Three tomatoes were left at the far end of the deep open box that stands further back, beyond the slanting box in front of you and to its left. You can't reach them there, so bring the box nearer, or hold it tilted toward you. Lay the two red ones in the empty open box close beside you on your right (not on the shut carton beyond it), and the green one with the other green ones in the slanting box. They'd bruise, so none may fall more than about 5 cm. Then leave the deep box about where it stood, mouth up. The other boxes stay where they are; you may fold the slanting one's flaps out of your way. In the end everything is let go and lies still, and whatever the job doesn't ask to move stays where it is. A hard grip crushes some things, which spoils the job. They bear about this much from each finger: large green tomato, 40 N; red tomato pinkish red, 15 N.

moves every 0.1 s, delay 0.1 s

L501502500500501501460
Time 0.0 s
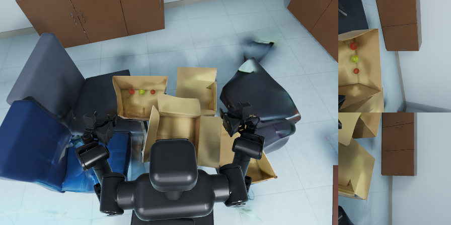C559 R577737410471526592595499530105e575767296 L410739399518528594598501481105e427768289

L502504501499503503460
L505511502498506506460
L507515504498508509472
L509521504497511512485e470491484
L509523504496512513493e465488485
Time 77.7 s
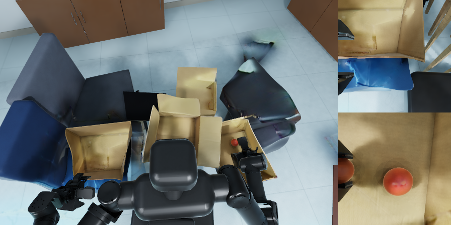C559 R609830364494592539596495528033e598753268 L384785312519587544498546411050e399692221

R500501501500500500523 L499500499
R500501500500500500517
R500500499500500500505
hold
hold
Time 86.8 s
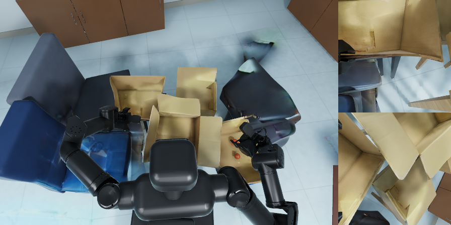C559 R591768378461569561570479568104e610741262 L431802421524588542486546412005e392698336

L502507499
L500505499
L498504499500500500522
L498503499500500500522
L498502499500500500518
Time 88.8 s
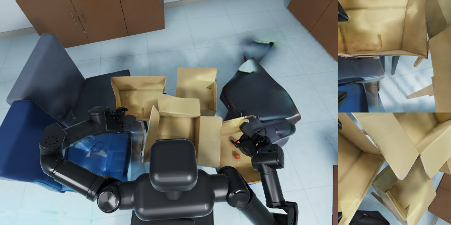C559 R591768378461569561570479568104e610741262 L427779408524588542487545412101e380686320

L498490496
L499496499
hold
hold
hold
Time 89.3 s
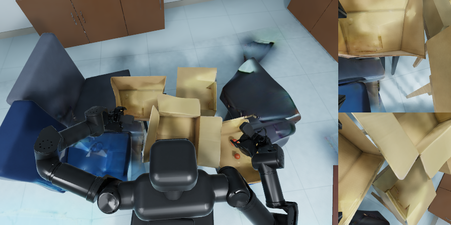C559 R591768378461569561570479568104e610741262 L426775407524588542486546412104e378685317

hold
hold
hold
hold
hold
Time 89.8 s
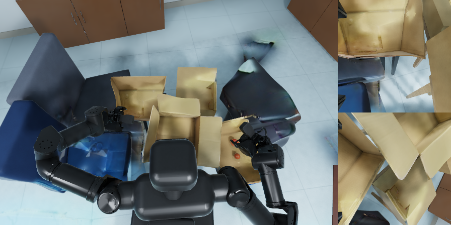C559 R591768378461569561570479568104e610741262 L426775407524587542486546412104e378685317

hold
hold
hold
hold
hold
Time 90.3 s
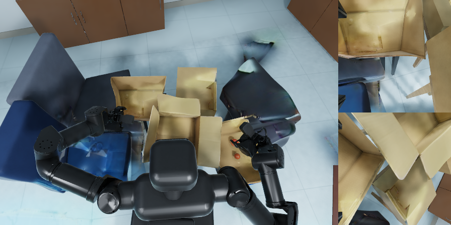C559 R591768378461569561570479568104e610741262 L426775407524587542486546412104e378685317

done
